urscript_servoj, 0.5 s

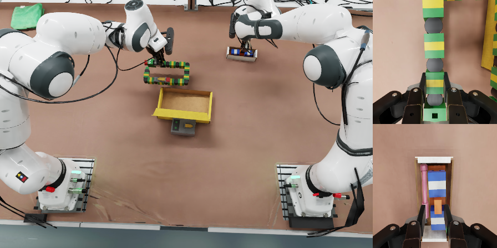R joints 19 43 1 -90 -1 134 -62, 660 -282 63, 0 0 -100, 99 -12 0, 30. L joints -36 34 3 -103 -19 141 73, 545 123 92, -3 -20 -98, -100 6 2, 25. Camera -142 -15 1094, 35 1 -94, 2 -100 -1
servoj([0.3353, 0.7422, 0.0240, -1.5689, -0.0213, 2.3315, -1.0871]) # right
rq_move(168) # right
servoj([-0.6248, 0.5887, 0.0493, -1.8031, -0.3311, 2.4591, 1.2715]) # left
rq_move(183) # left

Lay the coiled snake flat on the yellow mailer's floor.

rq_move(169) # right
servoj([-0.6976, 0.4858, -0.0054, -1.9706, -0.2994, 2.5551, 1.1593]) # left
rq_move(255) # left
